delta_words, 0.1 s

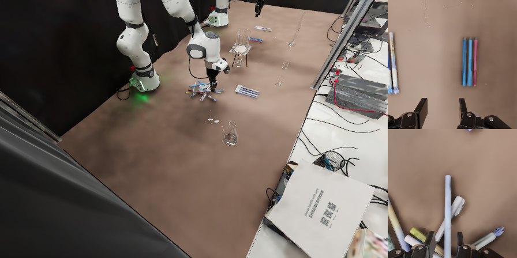R 59 796 912, 0 100 0, 17 0 -99, 30. L 477 659 1618, 0 100 0, -55 0 -84, 43. Camera 840, -7 81 59, 100 8 0

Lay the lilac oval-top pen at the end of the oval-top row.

R right 5 down 15 near 1 tipaway 0 open 1 L right 0 tipaway 0 open 1
